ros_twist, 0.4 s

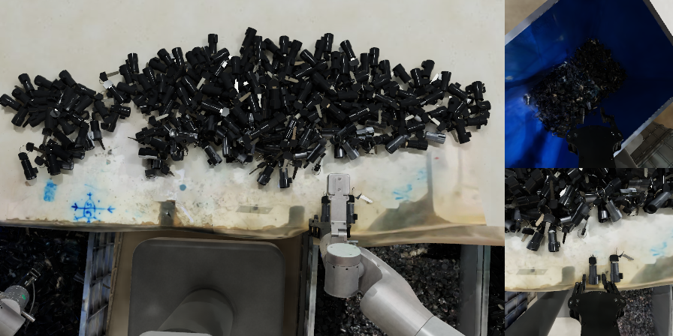R 291 -305 20, 34 -1 -94, -2 -100 0, 39. L 144 414 -163, 27 15 -95, 73 -68 10, 42. Camera 299 -151 1292, 8 1 -100, 2 -100 -1

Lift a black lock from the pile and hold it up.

right_twist: {linear: {x: 0.005, y: 0.003, z: 0.053}, angular: {x: 0.01, y: 0.01, z: 0.05}}
right_gripper: {position: 0.040}
left_twist: {linear: {x: 0.020, y: -0.022, z: 0.076}, angular: {x: -0.18, y: -0.08, z: -0.19}}
left_gripper: {position: 0.043}
